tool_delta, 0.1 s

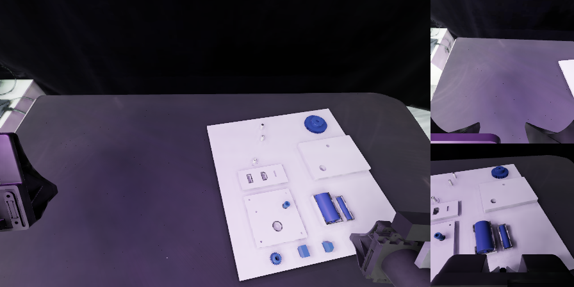R 288 450 68, 4 60 80, 100 1 -6, 9. L -258 277 97, -8 68 73, 100 2 9, 73. Camera 491, 1 84 55, 100 -1 0

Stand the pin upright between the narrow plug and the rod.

R500504502499502500491 L500500500500500500501
